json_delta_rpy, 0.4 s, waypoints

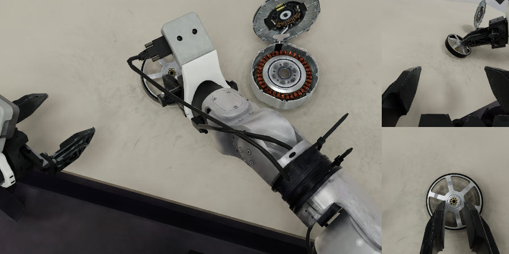R 407 91 44, 65 49 -58, 58 -81 -3, 25. L 309 218 88, 77 -56 -30, -54 -83 16, 82. Camera 54 32 681, 40 4 -92, 11 -99 0

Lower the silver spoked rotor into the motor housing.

{"right": {"position": {"x": 2.9, "y": 0.8, "z": -8.8}, "rotation": {"roll": 0.1, "pitch": -0.1, "yaw": 0.1}}, "left": {"position": {"x": -0.5, "y": 0.4, "z": -0.1}, "rotation": {"roll": 0.1, "pitch": 0.0, "yaw": -0.1}}}
